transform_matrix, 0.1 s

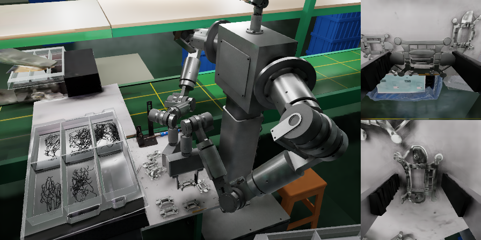R 306 15 16, 0 0 -100, -67 -75 0, 57. L 302 184 86, 0 5 -100, -100 0 0, 80. Camera 608 947 985, -28 -78 -56, -94 34 0
right matrix: 0.746 -0.666 -0.002 0.306 -0.666 -0.746 -0.001 0.015 0.000 0.002 -1.000 0.016; gripper: 0.057
left matrix: -0.001 -1.000 -0.004 0.302 -0.999 0.001 0.049 0.184 -0.049 0.004 -0.999 0.086; gripper: 0.080

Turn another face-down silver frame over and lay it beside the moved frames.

right matrix: 0.746 -0.666 -0.002 0.306 -0.666 -0.746 -0.002 0.015 0.000 0.002 -1.000 0.016; gripper: 0.058
left matrix: 0.000 -1.000 -0.004 0.303 -0.999 0.000 0.048 0.184 -0.048 0.004 -0.999 0.069; gripper: 0.067
